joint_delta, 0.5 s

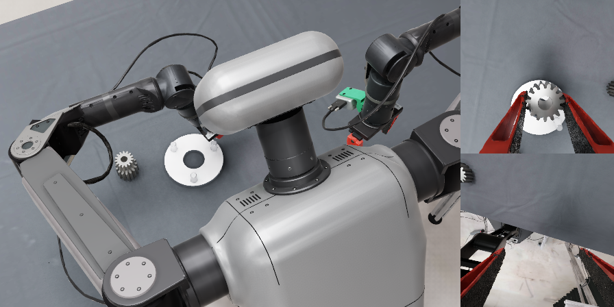R joints 35 112 -19 1 -88 77, 169 -281 177, -13 3 -99, 28 -96 -7, 98. L joints -25 165 -71 22 71 -15, 385 -24 102, 5 -34 -94, -98 -17 1, 42. Camera -226 235 1188, 43 -21 -88, -44 -90 0

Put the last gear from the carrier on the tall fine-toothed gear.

L499464504487492537458
